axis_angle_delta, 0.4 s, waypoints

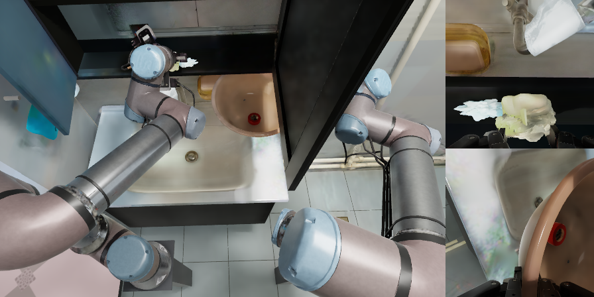R 458 -203 249, 34 50 -80, 25 77 59, 16. L 620 211 360, 77 1 -64, -1 100 0, 50. Camera -98 32 1008, 48 1 -88, -2 -100 -2

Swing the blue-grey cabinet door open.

right position: 0.0 0.0 0.0; gripper: 0.0
left position: 0.0 -3.7 0.0; rotation: 0.12 0.97 -0.21 0.1; gripper: 1.0
